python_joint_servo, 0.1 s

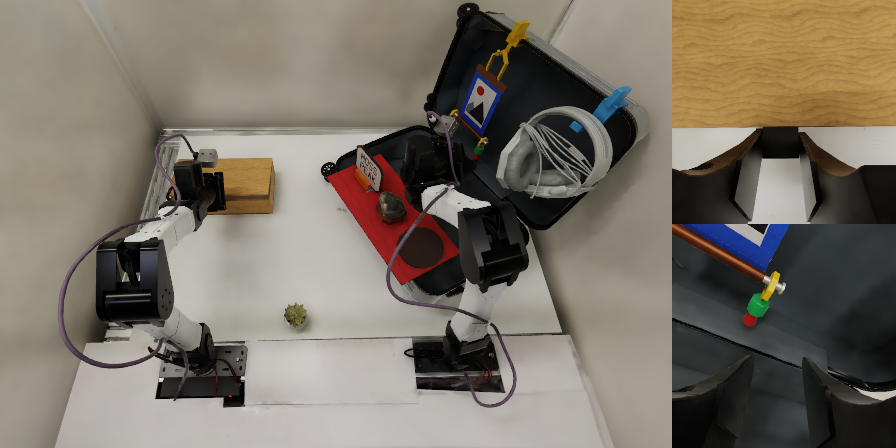R joints 14 106 66 28 72 -18, 452 -360 213, 52 -85 -6, -73 -48 49, 43. L joints 2 91 52 -1 1 1, 420 315 105, 78 1 -62, 1 -100 0, 30. Camera -180 5 950, 52 -2 -86, -2 -100 2
right.servo_j([0.242, 1.852, 1.150, 0.496, 1.261, -0.322])
right.gripper.move(0.043)
left.servo_j([0.034, 1.581, 0.914, -0.013, 0.015, 0.014])
left.gripper.move(0.030)

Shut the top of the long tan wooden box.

right.gripper.move(0.044)
left.servo_j([0.039, 1.555, 0.844, -0.067, 0.017, 0.026])
left.gripper.move(0.024)
